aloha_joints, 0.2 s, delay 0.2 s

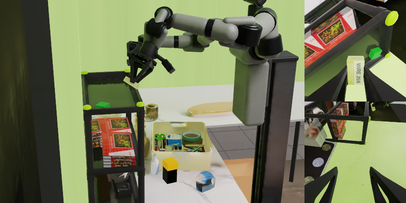R joints -10 64 6 -93 -32 -72 -1, 470 -259 430, 43 90 -11, 0 12 99, 58. L joints -79 50 -51 -90 -132 -80 11, 534 306 510, 48 25 -84, 39 80 46, 27. Camera 753 1793 1003, -17 -92 -35, -98 19 0
[-1.377, 0.881, -0.885, -1.579, -2.297, -1.396, 0.200, 0.30, -0.173, 1.109, 0.101, -1.624, -0.564, -1.254, -0.014, 0.64]

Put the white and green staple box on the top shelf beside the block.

[-1.511, 0.743, -1.089, -1.261, -2.346, -1.176, 0.304, 0.17, -0.173, 1.109, 0.101, -1.624, -0.564, -1.254, -0.014, 0.65]
